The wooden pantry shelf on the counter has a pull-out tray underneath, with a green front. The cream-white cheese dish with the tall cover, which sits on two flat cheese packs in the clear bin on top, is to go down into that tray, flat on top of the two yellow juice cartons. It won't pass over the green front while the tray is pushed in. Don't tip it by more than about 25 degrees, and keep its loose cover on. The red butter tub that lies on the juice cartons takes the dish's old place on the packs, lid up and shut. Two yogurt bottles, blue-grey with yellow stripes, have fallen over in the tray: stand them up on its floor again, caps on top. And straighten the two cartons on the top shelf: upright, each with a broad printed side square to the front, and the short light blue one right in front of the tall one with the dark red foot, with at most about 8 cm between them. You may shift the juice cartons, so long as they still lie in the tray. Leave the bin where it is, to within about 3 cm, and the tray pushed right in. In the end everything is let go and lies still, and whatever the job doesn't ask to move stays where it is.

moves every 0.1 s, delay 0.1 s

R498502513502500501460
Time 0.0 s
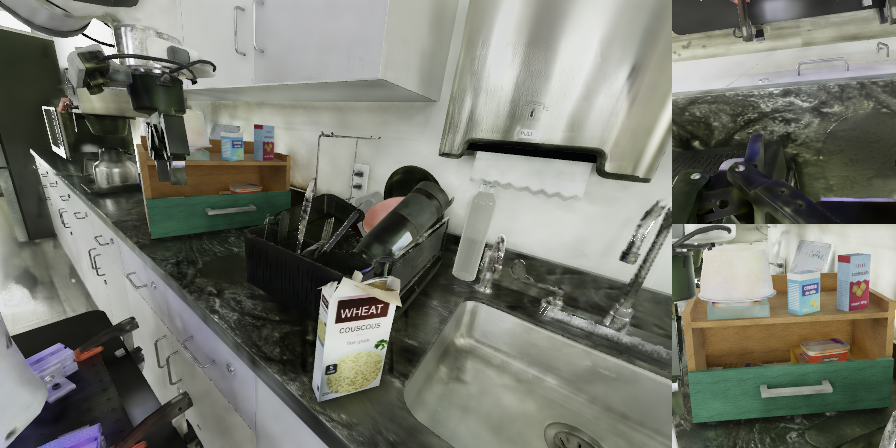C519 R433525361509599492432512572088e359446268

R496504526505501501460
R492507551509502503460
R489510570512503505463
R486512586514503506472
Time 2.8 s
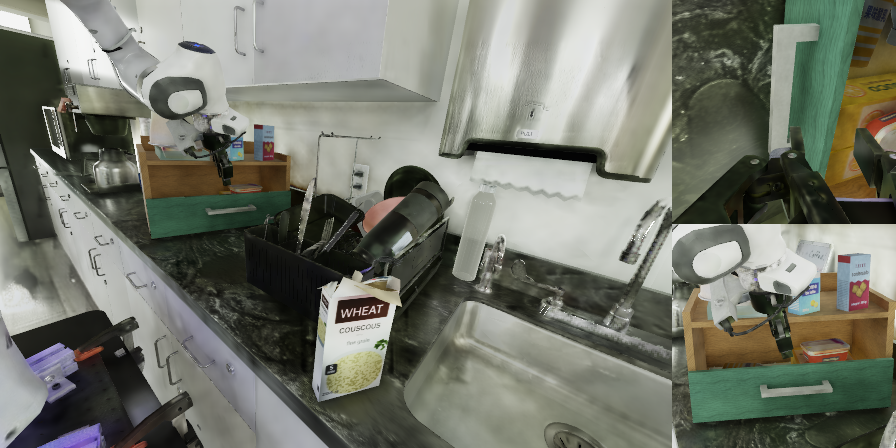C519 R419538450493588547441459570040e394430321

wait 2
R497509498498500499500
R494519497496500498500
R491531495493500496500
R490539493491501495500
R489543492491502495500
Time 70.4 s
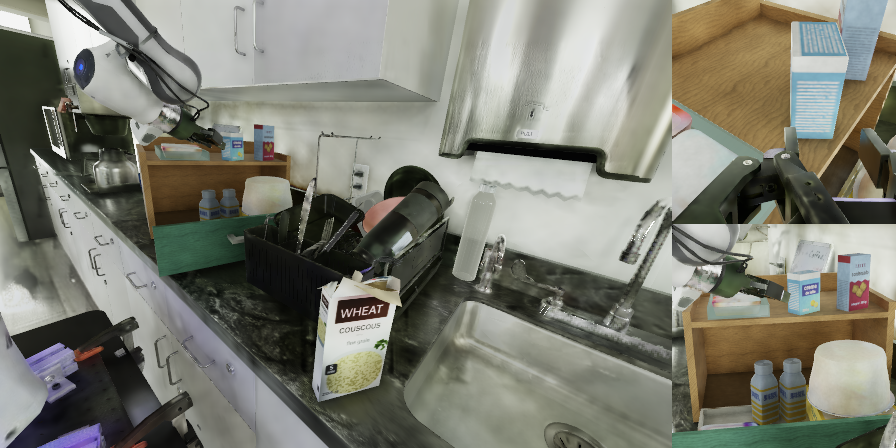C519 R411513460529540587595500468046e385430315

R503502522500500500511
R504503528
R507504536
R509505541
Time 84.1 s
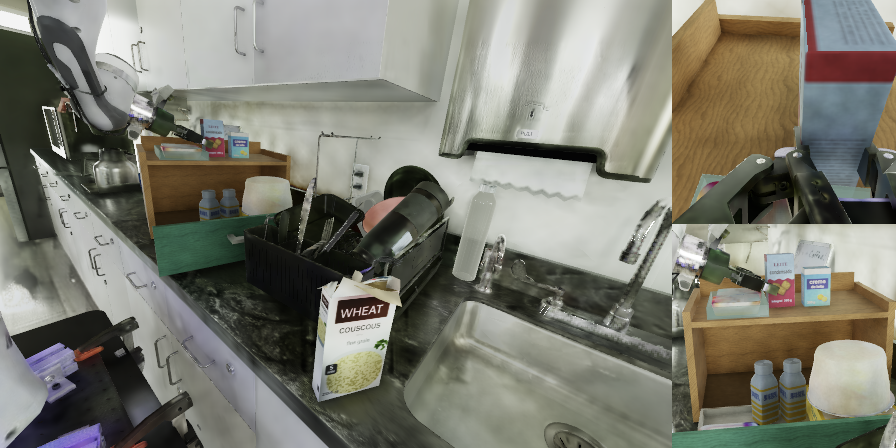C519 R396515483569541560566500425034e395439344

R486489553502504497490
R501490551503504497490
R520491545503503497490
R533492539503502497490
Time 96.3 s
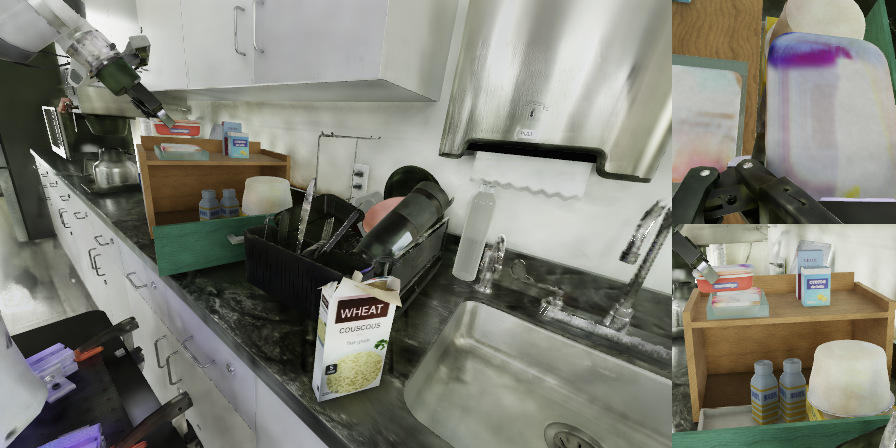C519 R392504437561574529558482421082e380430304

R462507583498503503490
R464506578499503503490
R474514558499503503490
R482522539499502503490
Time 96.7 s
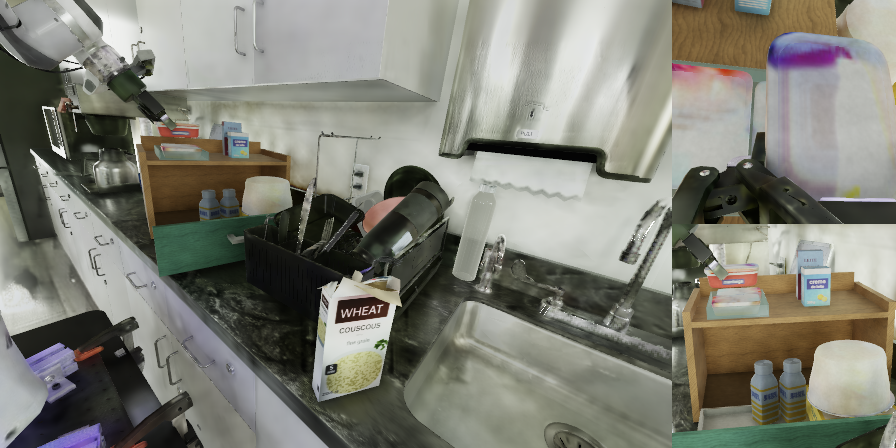C519 R382507458561575527558482421082e387433330

R490522521
R496515511
R497504505
R497500502
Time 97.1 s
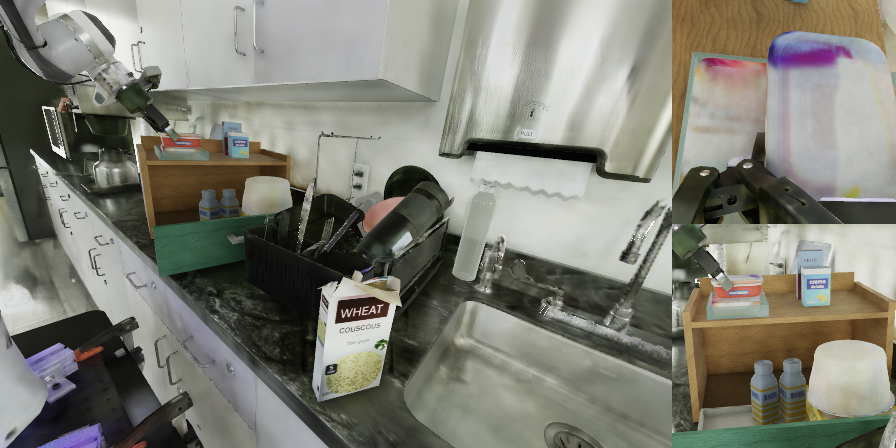C519 R379514465560576526558482420082e389437342

R497499502
R497499502
R497499502
R498499502
R499500502
R500500501
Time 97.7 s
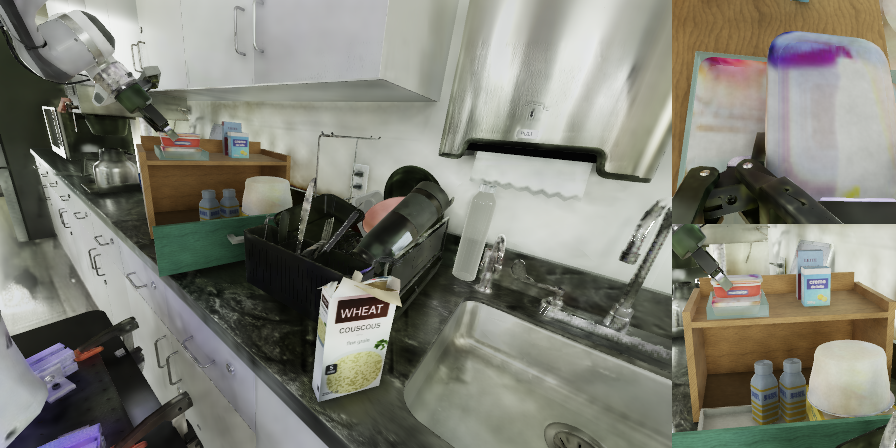C519 R378514465560576526557482420082e389438342

hold
hold
hold
hold
R501499500500500500514
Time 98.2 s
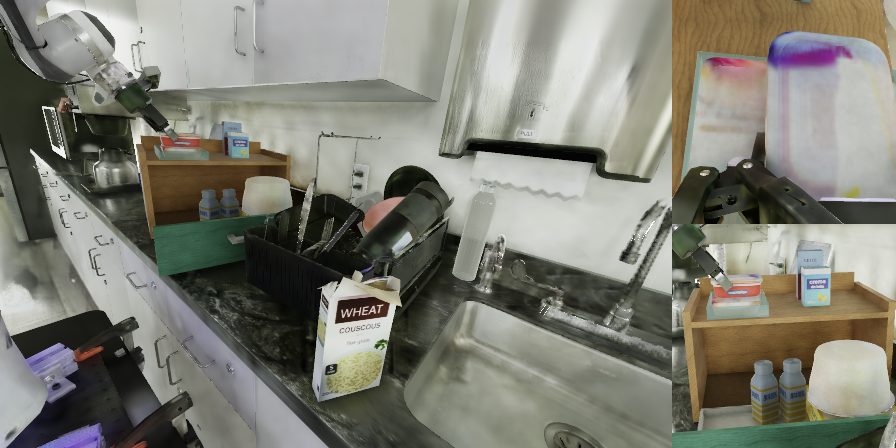C519 R378514465560576526557482420082e390438343

R501499500500500500507
R498495499500500500507
R496492498
R493490496
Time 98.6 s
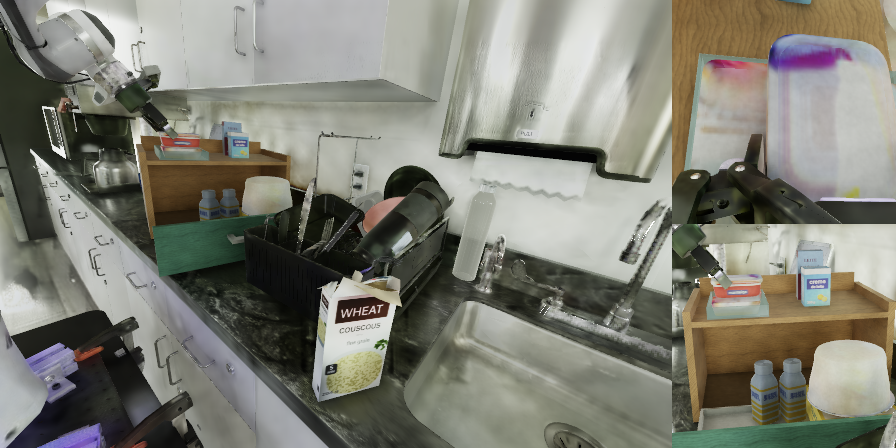C519 R378513466560576526557483420088e390438343

R492488495
R491486494
R491484493
R495474486500503502500
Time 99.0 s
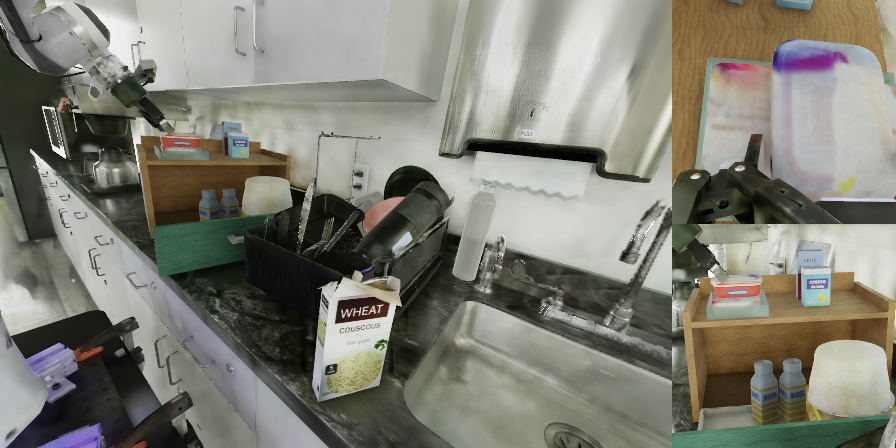C519 R376510466560576526557483420088e389438343

R500466478500505503500
R518471457502516509500
R534480438504524513500
R550495424506532516500
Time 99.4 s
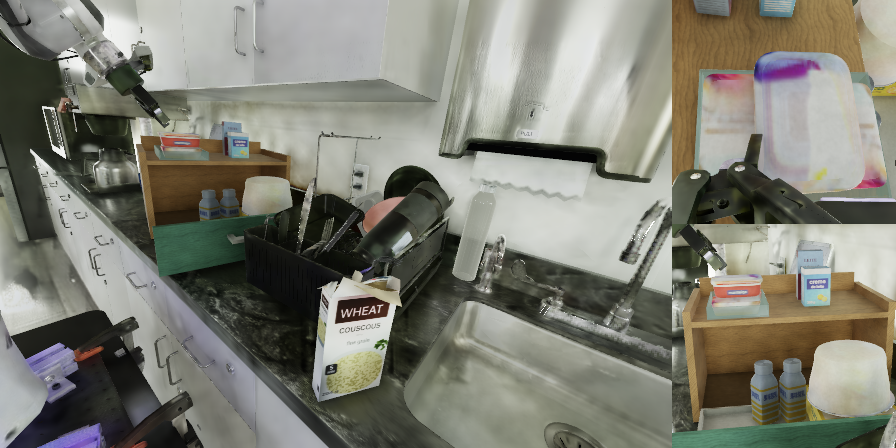C519 R376502461558578522550487415088e388436338

R561508415507536517500
R561525414509537518500
R559536415511537519500
R555546417512537520500
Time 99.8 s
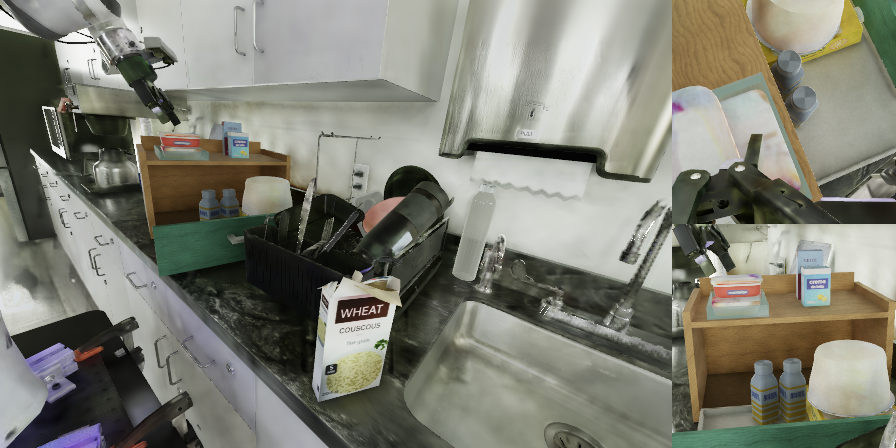C519 R392504441549587506519496402088e386431321

R551552419512538521500
R548555421513538521500
R546556423514538521500
R544557425515537521500
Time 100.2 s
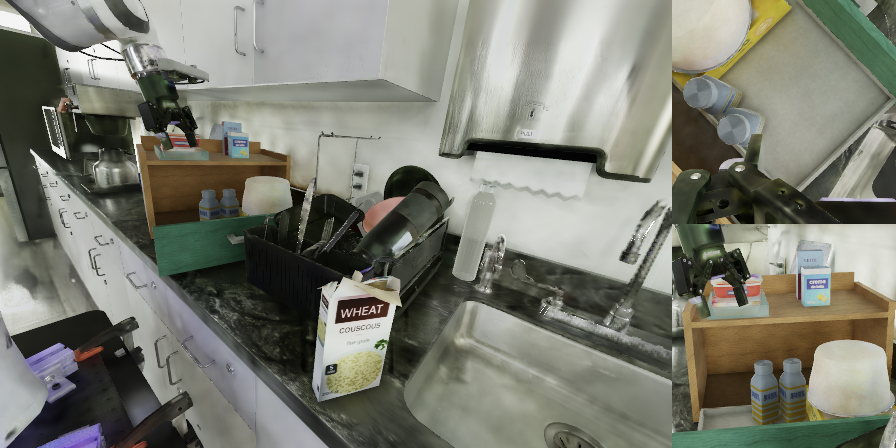C519 R408518420531595497482503402088e382430305

R543556426516537522500
R541555427517538521500
R540554427518538521500
R535554433519536518500
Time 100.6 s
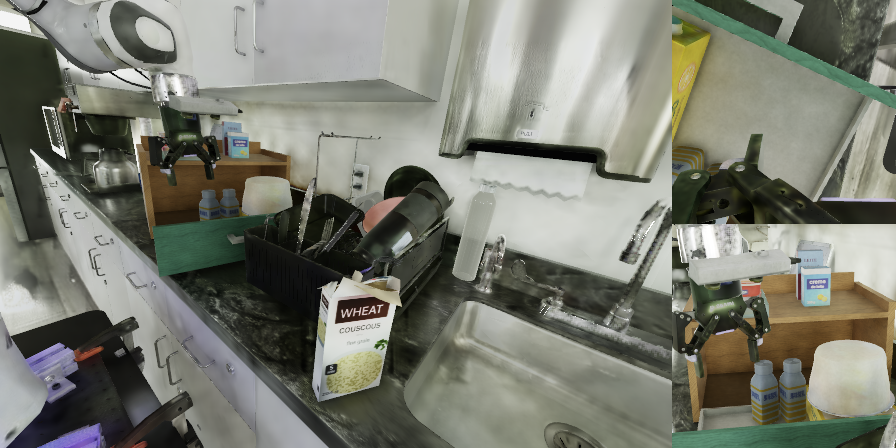C519 R422536400508600499446504416088e379431294

R530554438519534516500
R515558460515523511500
R503562480511513506500
R492555500508505502500
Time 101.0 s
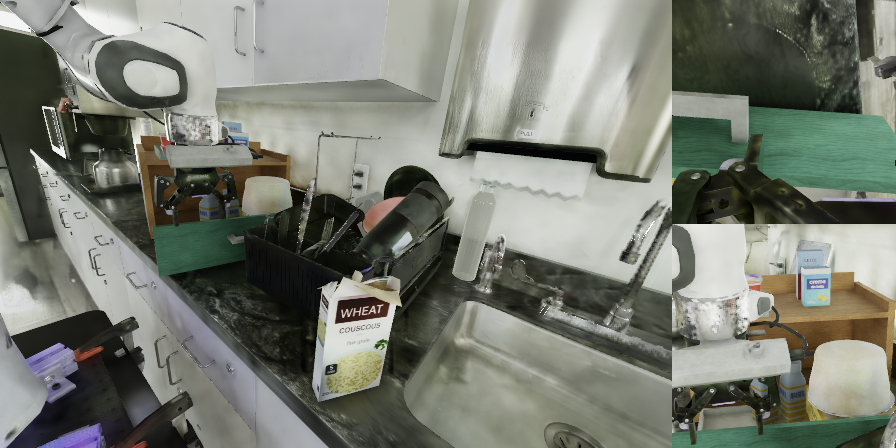C519 R431550385495599510423503437088e379432287

R487549512505502501500
R483533521503500501500
R482520526
R480509532503501501500
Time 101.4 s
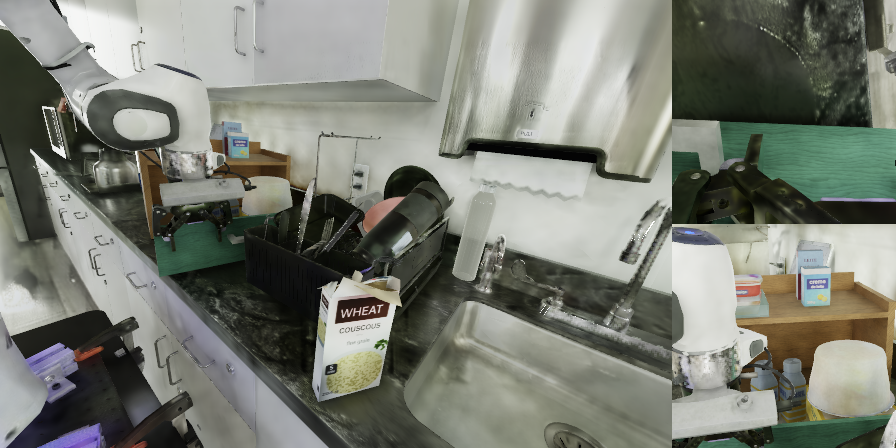C519 R428566386494599515420504440088e385430295

R478502537504502501500
R473500545505502502500
R465499554506501503500
R460499561507501503500
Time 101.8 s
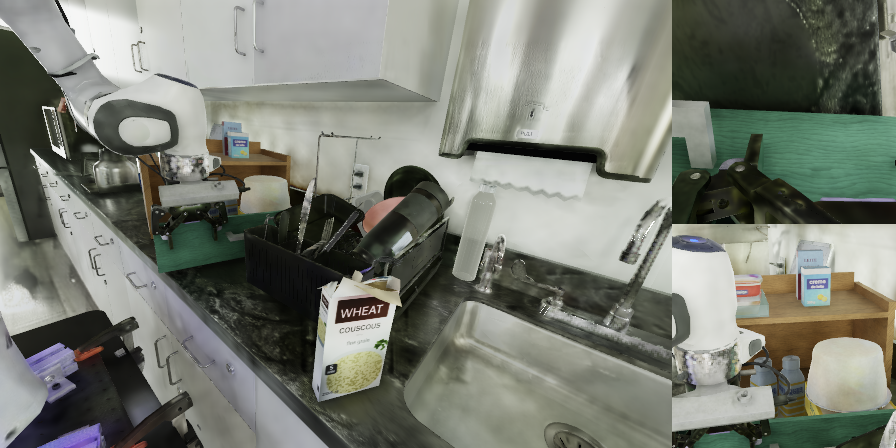C519 R422567394493599516420504439088e388429302

R458499564507501503500
R457499565507501503500
R458500564507501504500
R459500563507502504500
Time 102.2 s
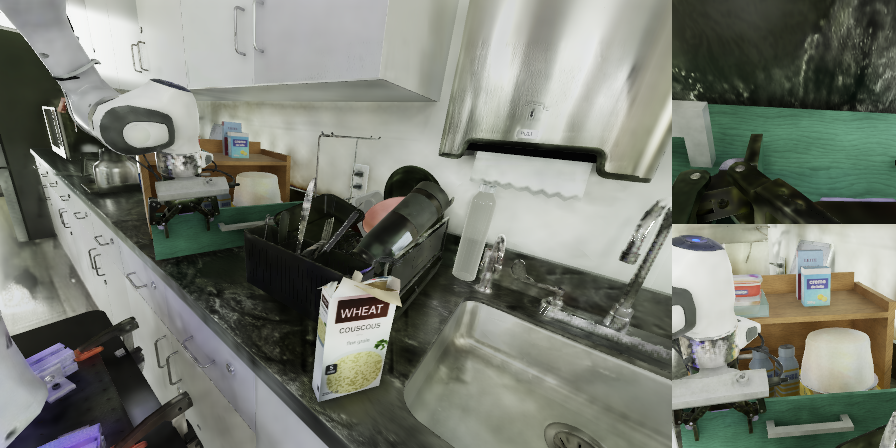C519 R410567409490598520421505439088e391429312

R460500562506502504500
R463500559506502504500
R465500556506502504500
R472501546505502503500
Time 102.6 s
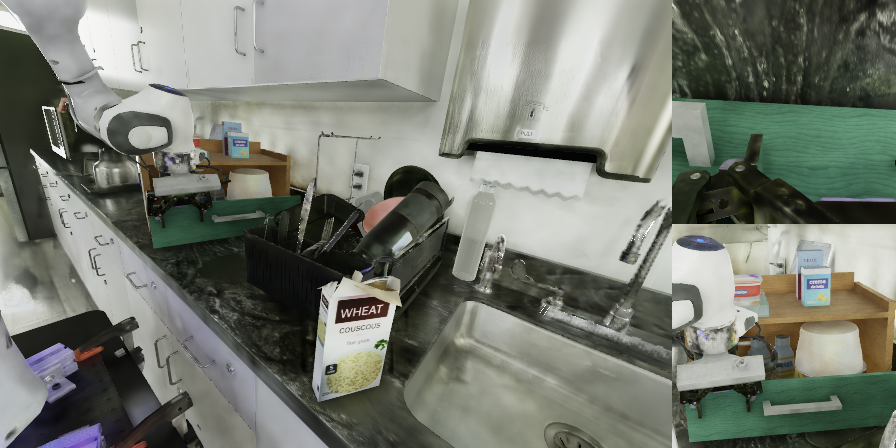C519 R398567425487596524421504439088e392431322

R479501537504502502500
R485501528503502501500
R490500522503503500500
R493500519502502500500
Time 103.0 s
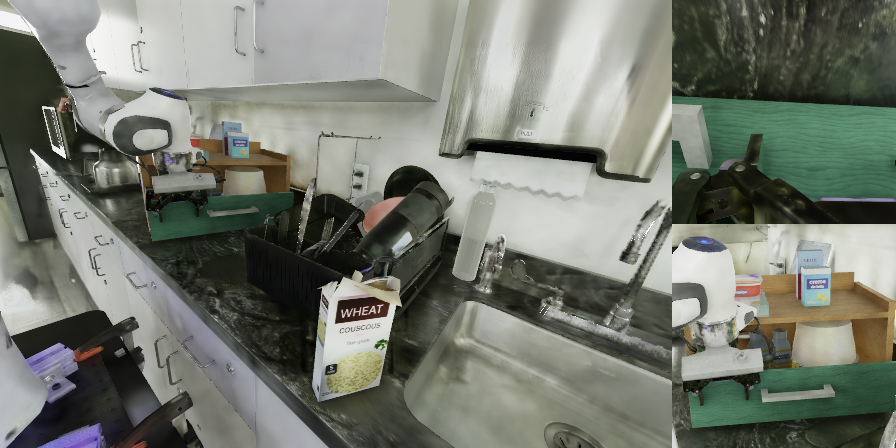C519 R391567434484595526421504439088e393433330

R494499518502502499500
R497499515
R499499512
R501499509
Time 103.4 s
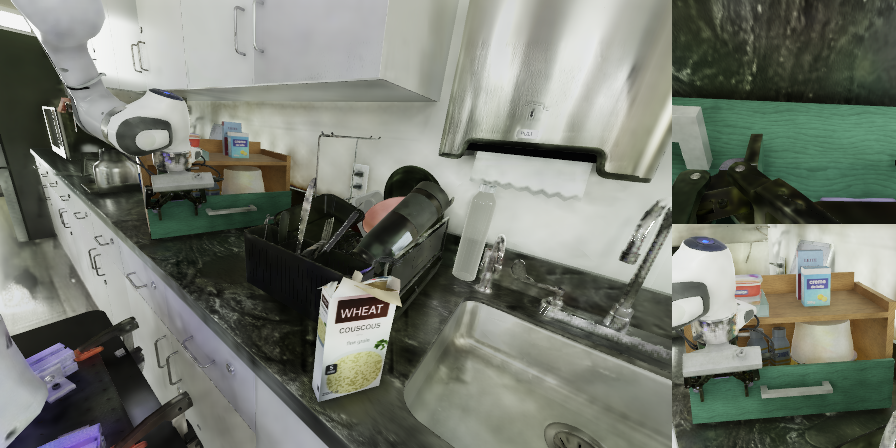C519 R388568438484595526421503439088e393433332

R502499506
R503499506
R503499505
R502499505
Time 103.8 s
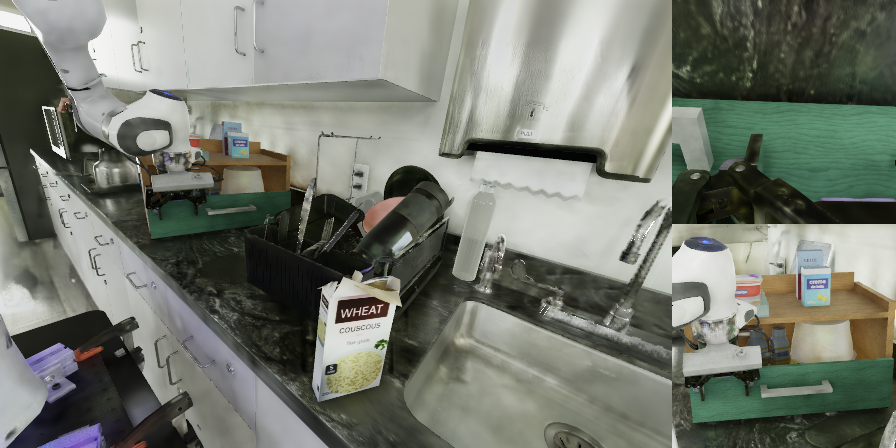C519 R388568438485595526420503440088e393434333

R502498504
R501498504
R501498503
R500498503
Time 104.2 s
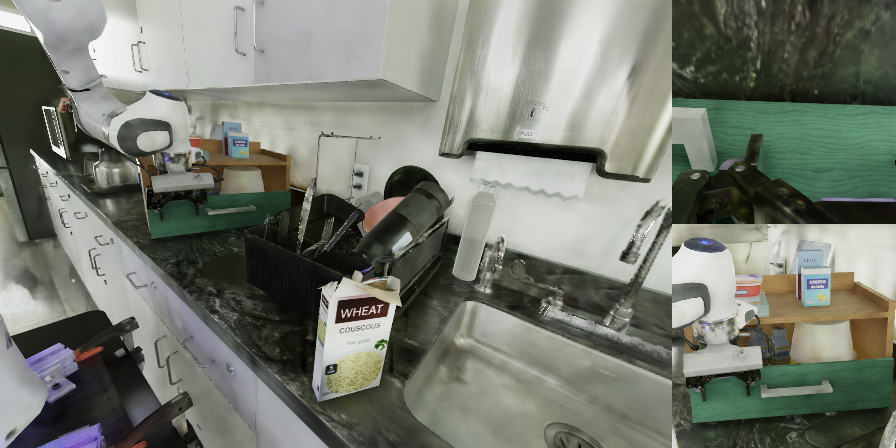C519 R389568439485595527420504441088e393434333

R500498503
R500498503
R500498503
R500498502
R500498502
R500498502
R500498502
R500498502
R505489495
R510480488
R524468481
R537458473
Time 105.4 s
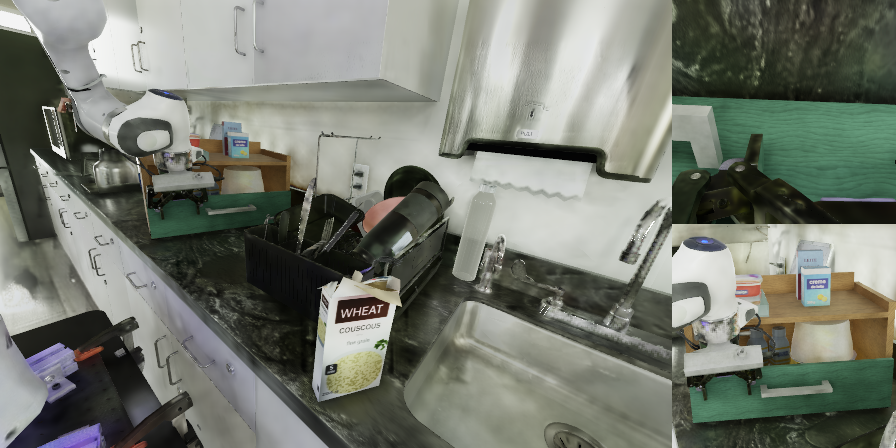C519 R390566440486595528419506441088e393433332

R554457470
R567460470
R569467472497498501500
R565472476497498501500
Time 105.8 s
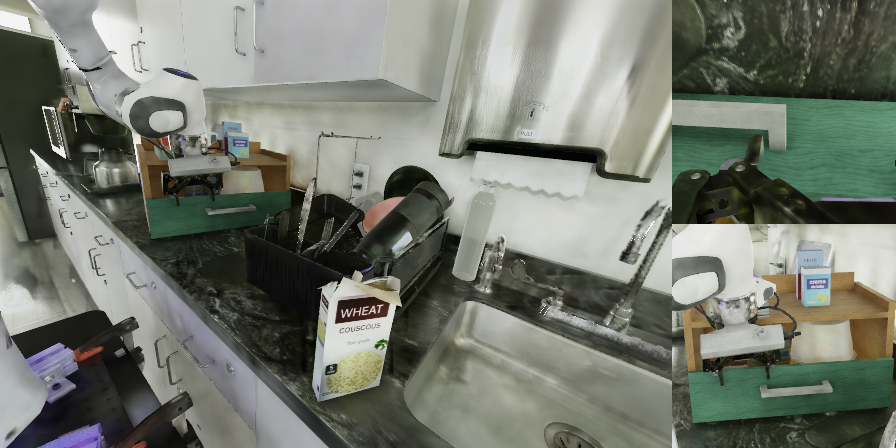C519 R405555438487594531419508442088e394431323

R549479481497497502500
R536484484497497502500
R519491485497497502500
R507496485497497502500
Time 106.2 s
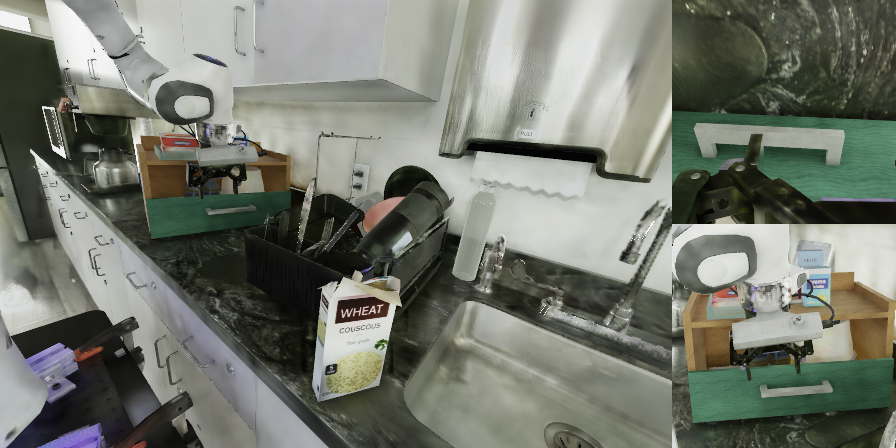C519 R420548437488594531418508443088e395430320

R501499485497497502500
R499500484497497502500
R499500484497497502500
R499500484497497502500
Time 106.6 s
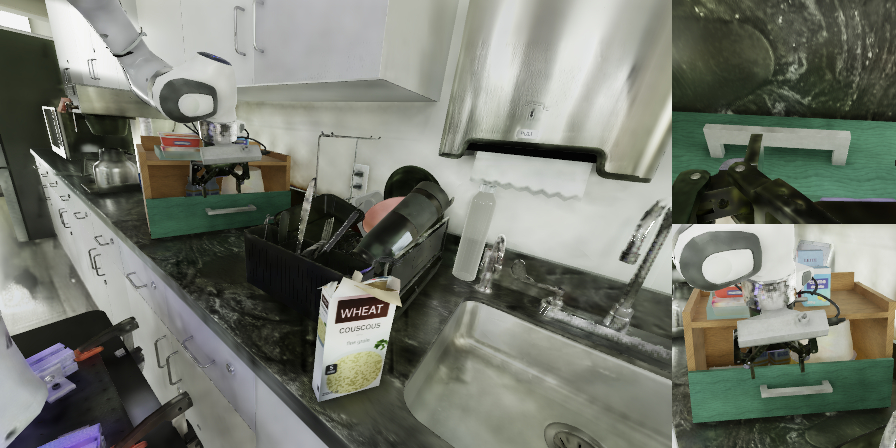C519 R422547437488594531419508443088e396430320

R500499486498498502500
R500498490
R499498493
R497499495
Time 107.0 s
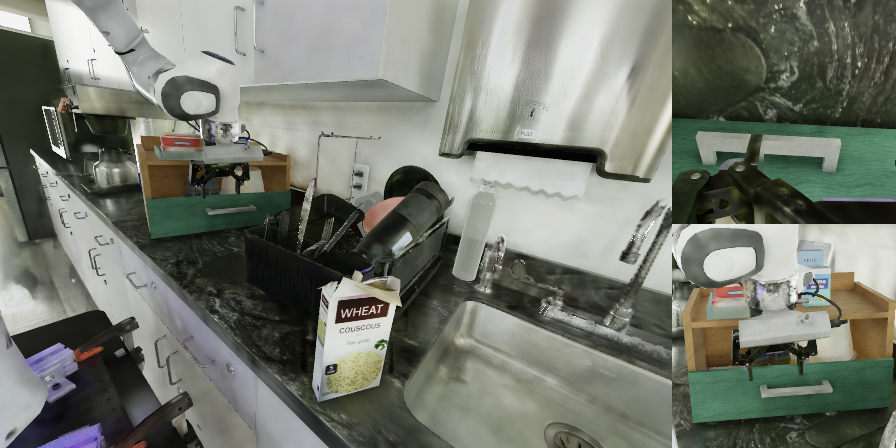C519 R423547434486595528420505440088e396430319

R497501497
R497501499
R498501501
R499501502
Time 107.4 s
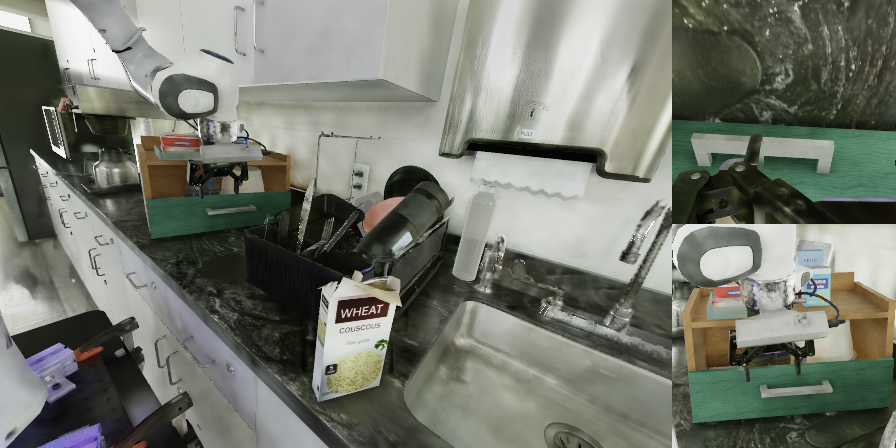C519 R422547433485595527420505440088e395430317

R500500502
R501500502
R501500502
R501500502
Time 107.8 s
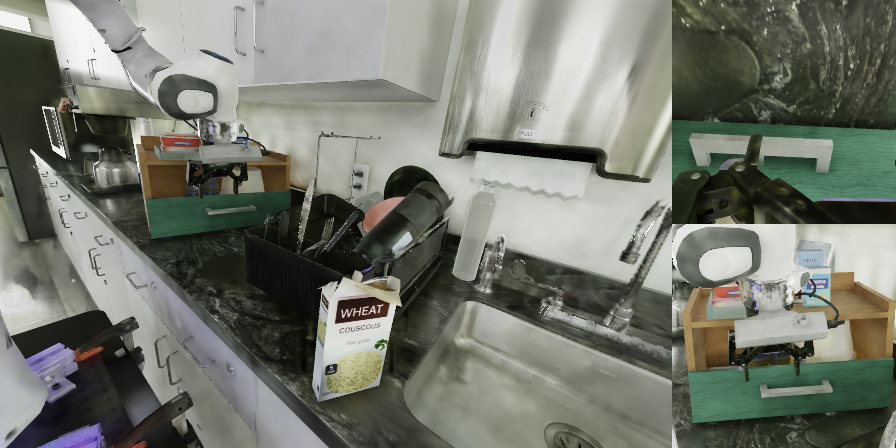C519 R422547432485595528420505440088e395430317

R501500502
R501500502
R501500502
R501500502
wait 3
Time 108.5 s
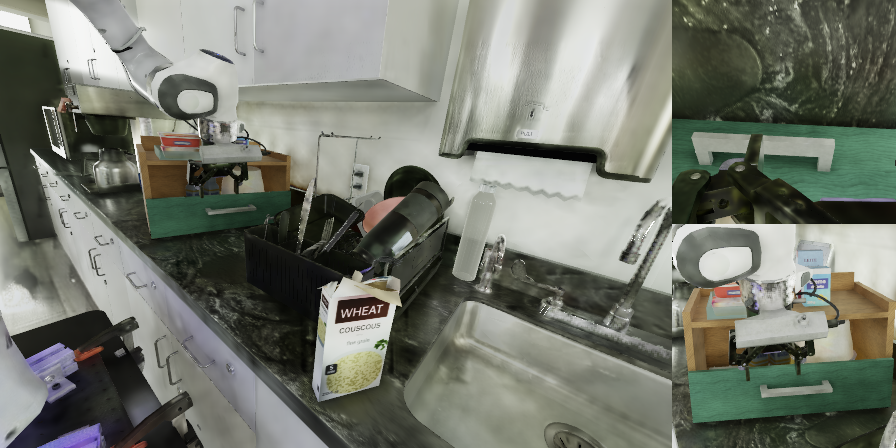C519 R422547433485595528420505440088e395430317

hold
hold
hold
hold
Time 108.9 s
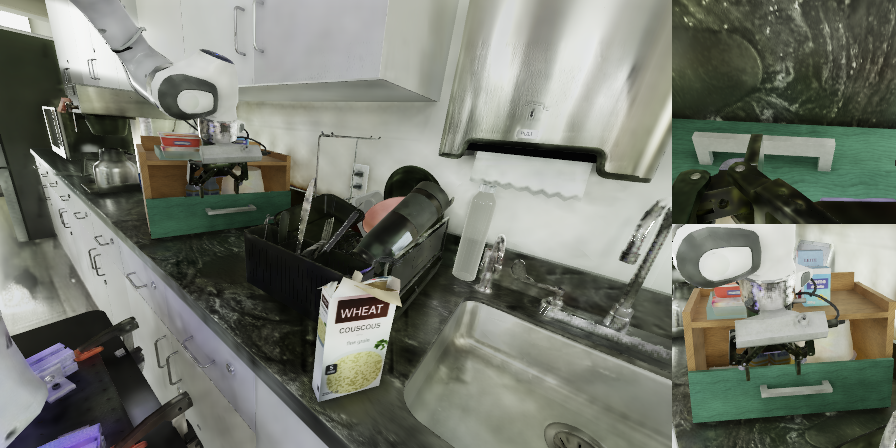C519 R422547433485595528420505440088e395430317

hold
hold
hold
hold
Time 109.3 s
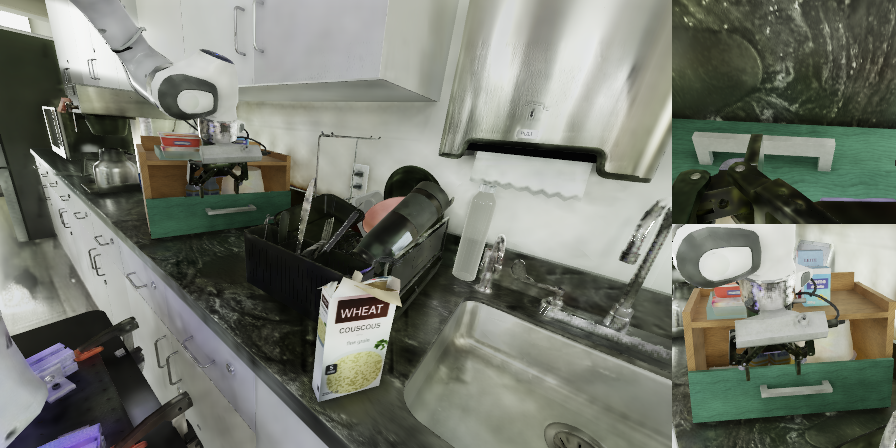C519 R422547433485595528420505440088e395430317

hold
hold
hold
hold
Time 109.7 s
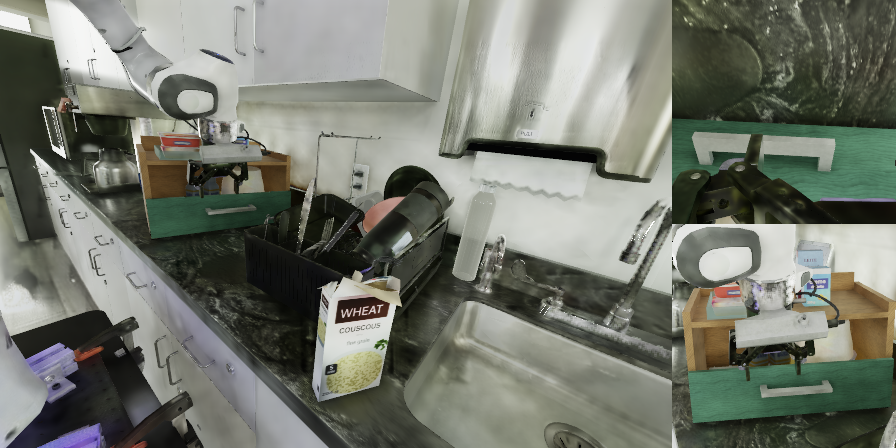C519 R422547433485595528420505440088e395430317

done
